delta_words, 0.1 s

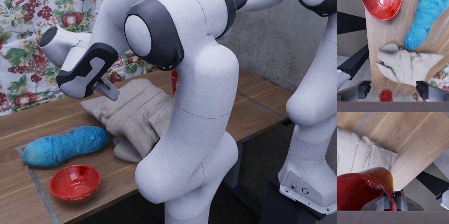R 93 600 1179, -7 98 -18, 98 3 -21, 6. L -207 552 983, 39 83 41, -71 -2 70, 78. Camera 856, 0 54 84, 100 0 0

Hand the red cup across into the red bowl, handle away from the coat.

R left 24 up 19 near 42 tipnear 1 cw 8 tipleft 1 close 6 L right 30 up 16 away 6 tipaway 2 ccw 2 tipright 2 open 1
